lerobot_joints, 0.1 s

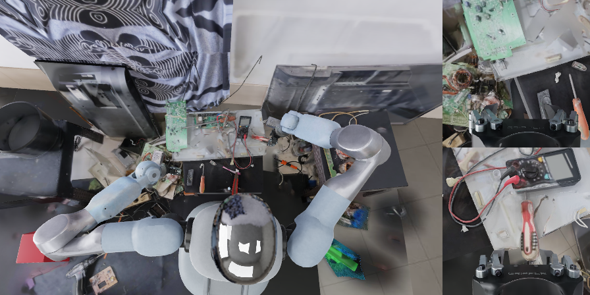R joints 55 63 -124 91 79 -23 -24, 497 -188 128, 7 14 -99, 97 -25 4, 59. L joints -51 10 110 -131 -104 42 -32, 295 314 137, 28 -13 -95, -18 -98 8, 80. Camera 43 49 1340, 31 2 -95, 7 -100 0
{"right_j1.pos": 55.2, "right_j2.pos": 62.7, "right_j3.pos": -124.3, "right_j4.pos": 91.1, "right_j5.pos": 78.9, "right_j6.pos": -22.7, "right_j7.pos": -23.8, "right_grip.pos": 57, "left_j1.pos": -50.5, "left_j2.pos": 9.6, "left_j3.pos": 109.8, "left_j4.pos": -130.6, "left_j5.pos": -104.3, "left_j6.pos": 42.2, "left_j7.pos": -32.3, "left_grip.pos": 77}

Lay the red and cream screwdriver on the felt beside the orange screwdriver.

{"right_j1.pos": 54.8, "right_j2.pos": 63.1, "right_j3.pos": -124.9, "right_j4.pos": 89.1, "right_j5.pos": 77.1, "right_j6.pos": -21.0, "right_j7.pos": -26.0, "right_grip.pos": 58, "left_j1.pos": -45.5, "left_j2.pos": 9.8, "left_j3.pos": 104.8, "left_j4.pos": -130.5, "left_j5.pos": -103.0, "left_j6.pos": 42.2, "left_j7.pos": -30.3, "left_grip.pos": 77}
